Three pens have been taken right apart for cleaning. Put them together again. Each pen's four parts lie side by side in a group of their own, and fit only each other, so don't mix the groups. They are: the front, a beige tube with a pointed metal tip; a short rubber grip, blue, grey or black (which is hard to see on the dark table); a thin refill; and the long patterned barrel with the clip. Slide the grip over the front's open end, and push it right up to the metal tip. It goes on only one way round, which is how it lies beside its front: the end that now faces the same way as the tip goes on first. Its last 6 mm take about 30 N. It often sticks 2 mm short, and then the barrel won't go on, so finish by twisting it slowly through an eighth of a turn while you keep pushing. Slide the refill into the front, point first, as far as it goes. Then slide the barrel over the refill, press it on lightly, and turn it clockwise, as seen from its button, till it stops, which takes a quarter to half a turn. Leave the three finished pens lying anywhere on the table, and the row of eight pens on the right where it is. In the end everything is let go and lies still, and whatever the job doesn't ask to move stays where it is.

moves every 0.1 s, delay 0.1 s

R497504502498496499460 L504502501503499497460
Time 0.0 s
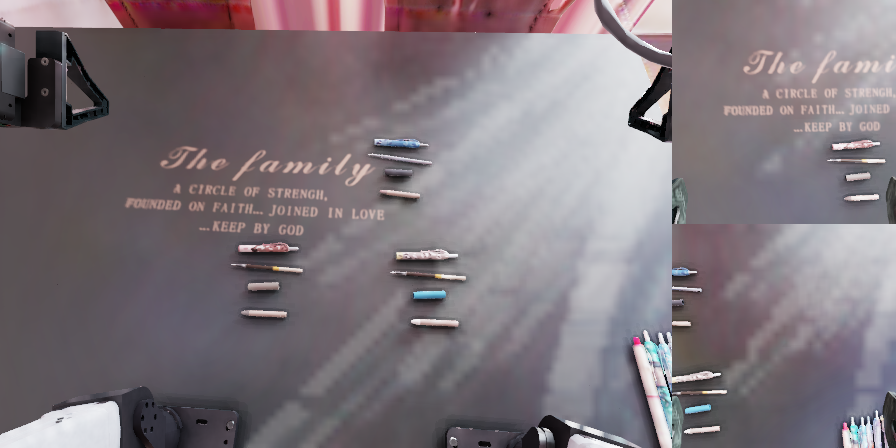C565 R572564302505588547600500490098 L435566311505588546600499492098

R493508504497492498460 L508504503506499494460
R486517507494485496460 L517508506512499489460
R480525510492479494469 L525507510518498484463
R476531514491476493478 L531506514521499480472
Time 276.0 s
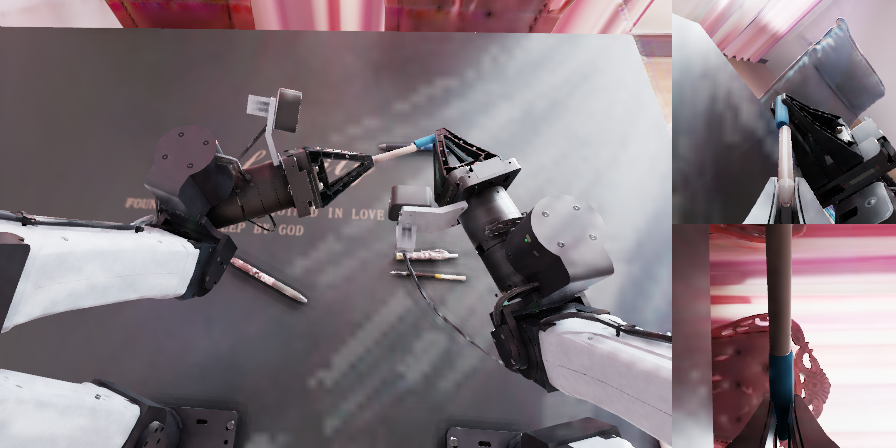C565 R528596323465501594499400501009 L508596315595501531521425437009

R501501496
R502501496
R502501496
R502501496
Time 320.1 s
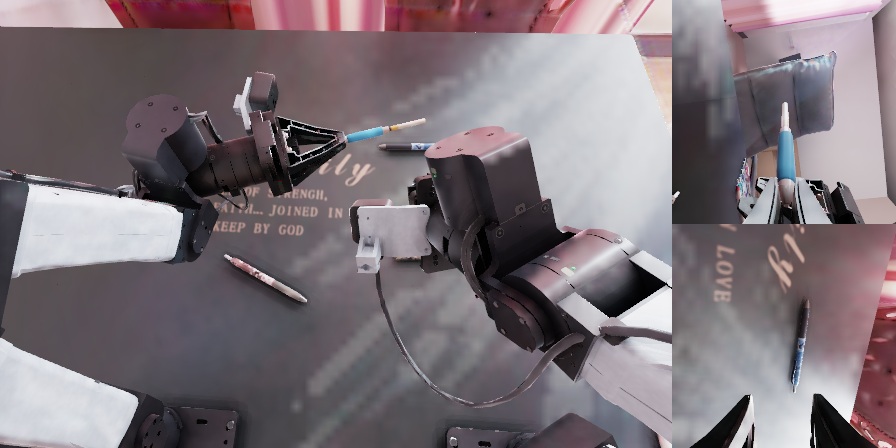C565 R523608307484574566488433573029 L501595322596501527505401487009

R507530479468505495500 L496500503
R506530478468506495500 L497500503
R507529478468507495500 L498500502
R508528478468508495500
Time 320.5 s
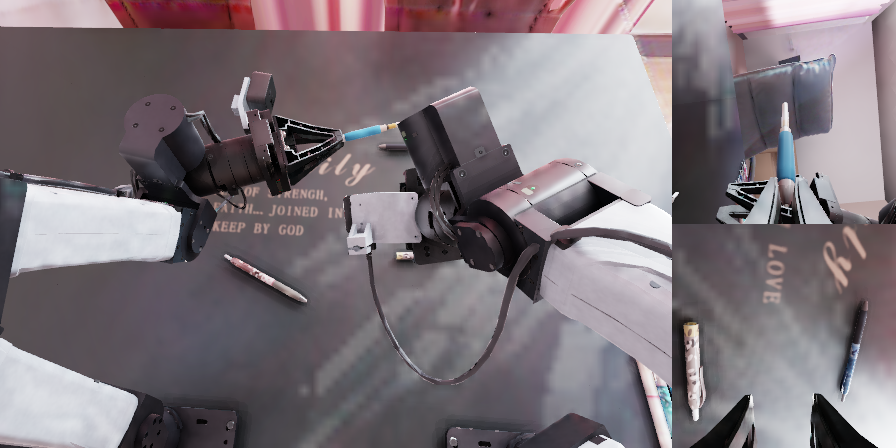C565 R522614306489589545489454588029 L500595323596501528504401488009

R508527477468508495500
R508526476469508495500
R508523476471507495500
R509520476474506495500
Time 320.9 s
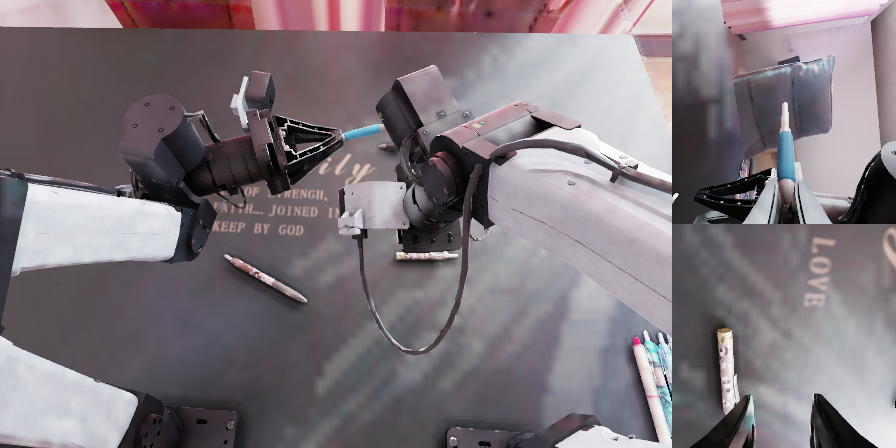C565 R522620306495596526494474596029 L500595323596501528504401488009

R509514477480505496500
R508511478484504497500
R508511479486503497500
R507512481487503498500
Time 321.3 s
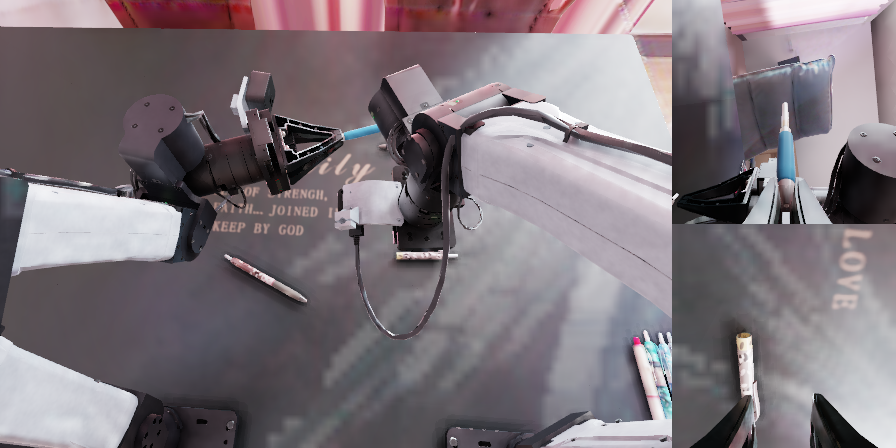C565 R522624304498599512497488599029 L500595323596501528504401488009

R507513483487503497500
R508512483487503498500
R508509484488503498500
R508506484490502498500
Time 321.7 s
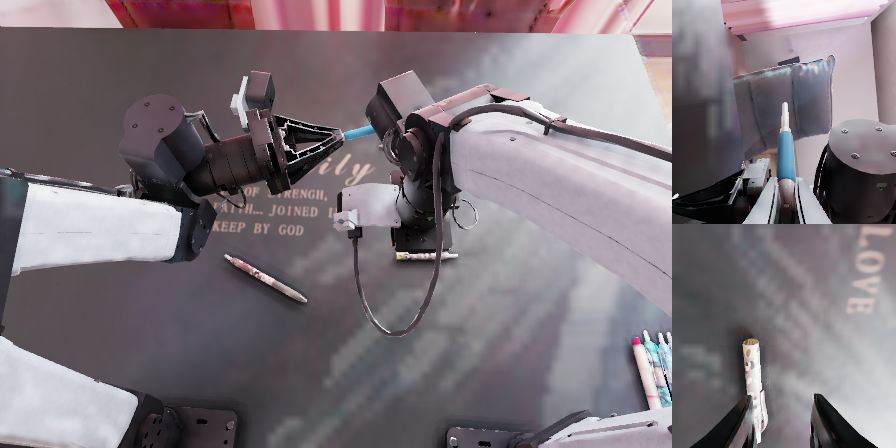C565 R522627304499600508499492600029 L500595323596501528504401488009

R507503484491502498500
R507503484491501498500
R507503484491501498500
R507503484491501498500
R506503485492501498500
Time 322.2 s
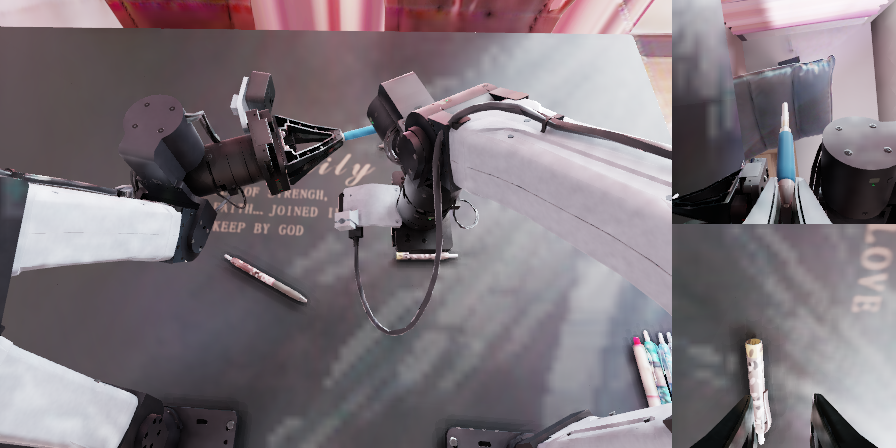C565 R522627303499600506499494600029 L500595323596501528504401488009

R505502488493501498500
R503501492496501499500
R502500496
R501500498
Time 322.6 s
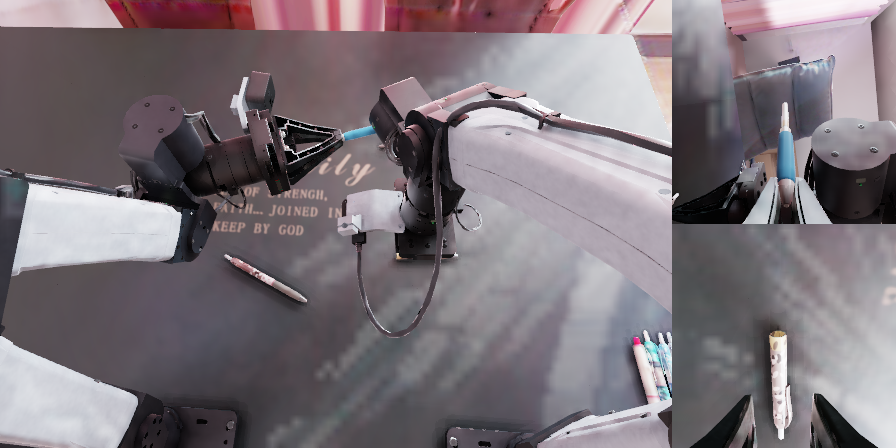C565 R524628300500600500500500600029 L500595323596501528504401488009

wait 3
R501505500
R502511499
R502518499
R502522500
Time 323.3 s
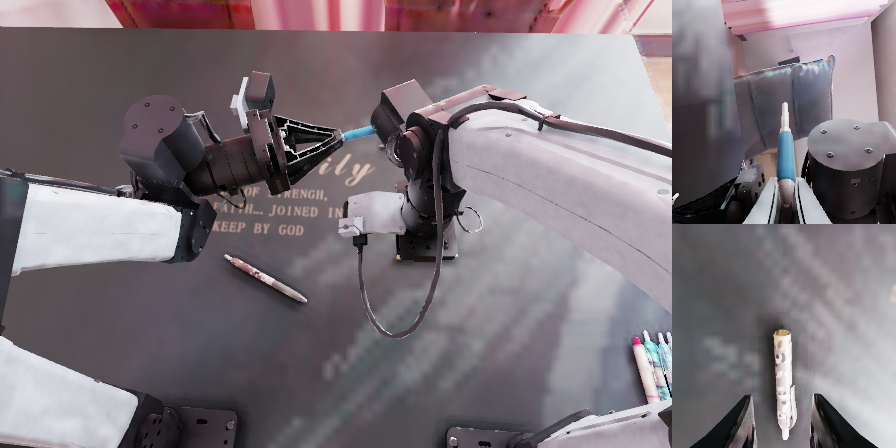C565 R524629299501600499501501600029 L500595323596501528504401488009

R500519502
R499517504
R498515504
R499515503
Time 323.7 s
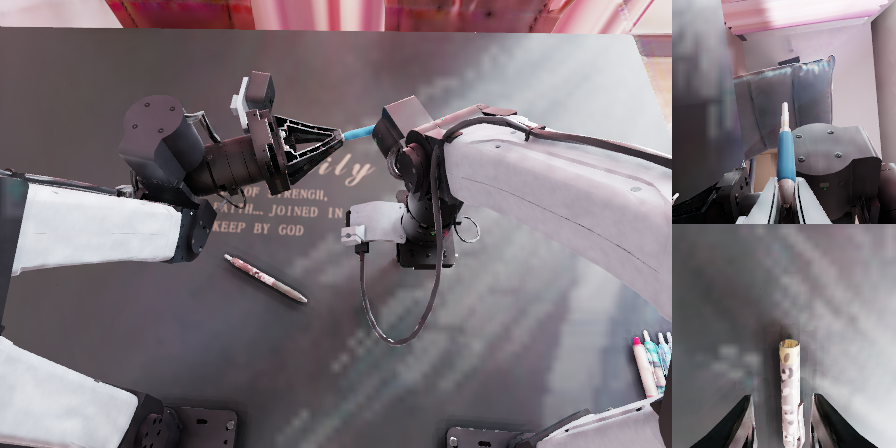C565 R525634299501600499501501600029 L500595323596501528504401488009

R499514502
R500514502
R499513502
R500514501
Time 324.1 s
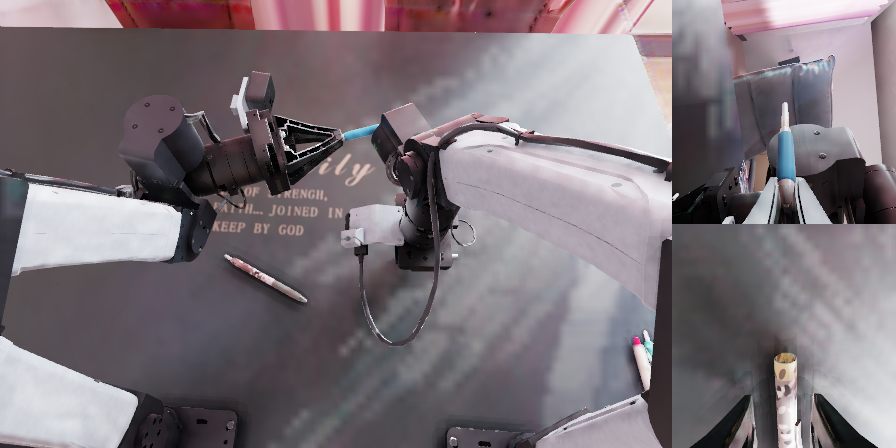C565 R525637299501600499501501600029 L500595323596501528504401488009

R500511501
R500508501
R500505501
R500505500
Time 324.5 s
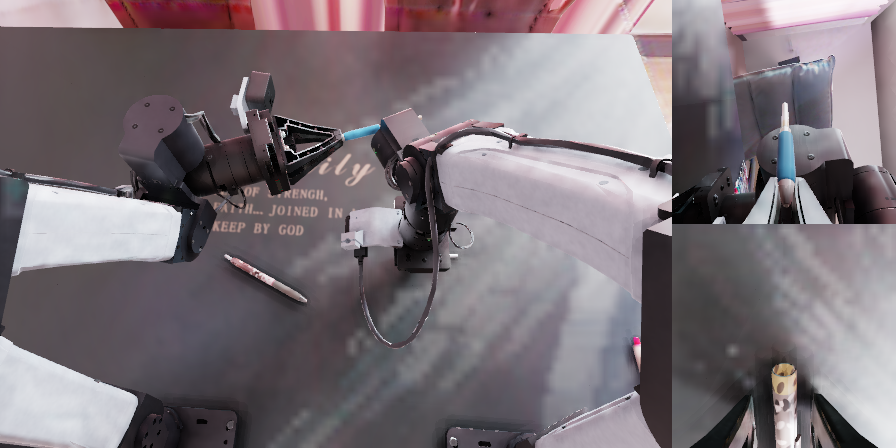C565 R524639299500600499501501600029 L500595323596501528504401488009

R501505500
R500504500
R500503500
R500503500
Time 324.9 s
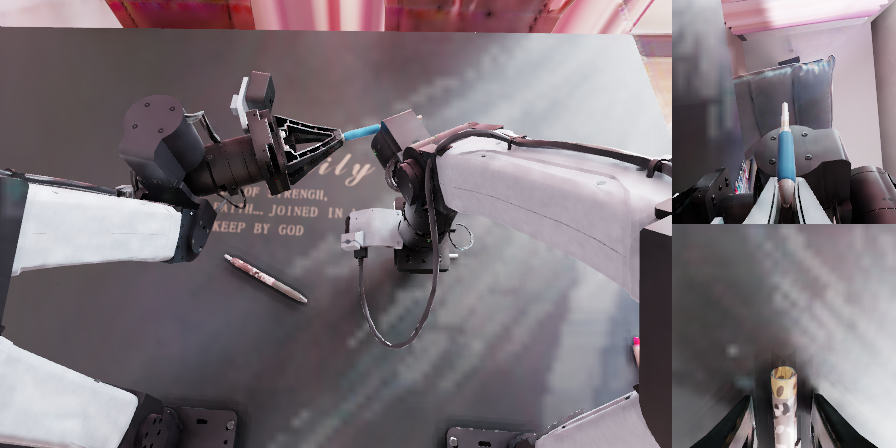C565 R524639299500600500501500600029 L500595323596501528504401488009

R500503500
R500503499
R501503499
R501503499
R501502499
R501502499
R501502499
R501503499
R501502499499500499470
R501503499499500499470
R501501497499500499488
R501500498499500499491
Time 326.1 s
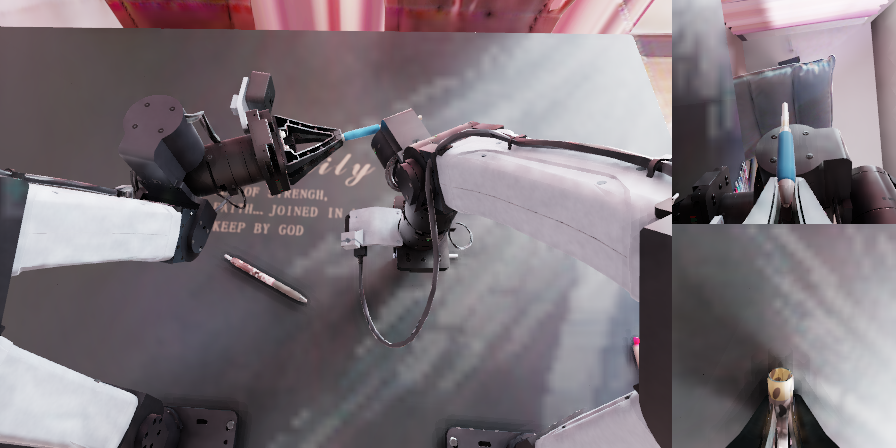C565 R524639300500600500501500600009 L500595323596501528504401488009

R501500498499500499491
R501500498499500499491
R501492498
R501485498
R503477499502500501491 L506501491500504500492
R503469502505500503491 L513500482500508500492
R504460509514498506491 L523500478500510500492
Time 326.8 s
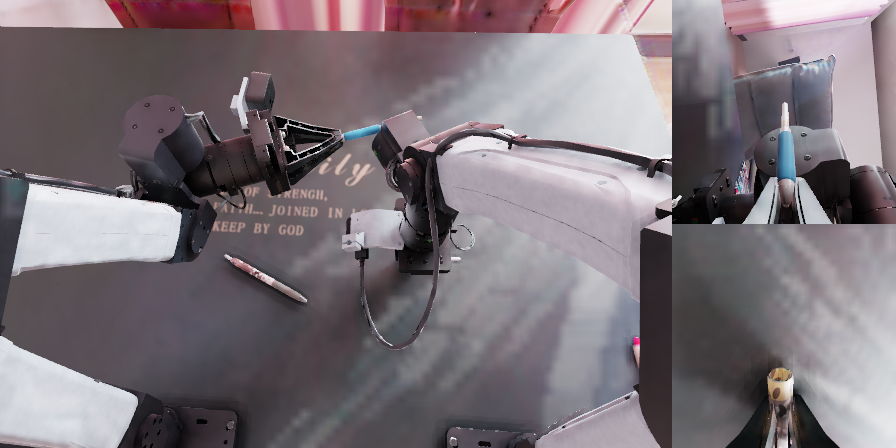C565 R525639299501600499502501600009 L500596323596501528504401488009

R506456513520497509491 L531498478501511500492
R509458514524497510491 L524497484501508500492
R508462517526496510491 L513497492501504500492
R507465521527495509491 L505497499
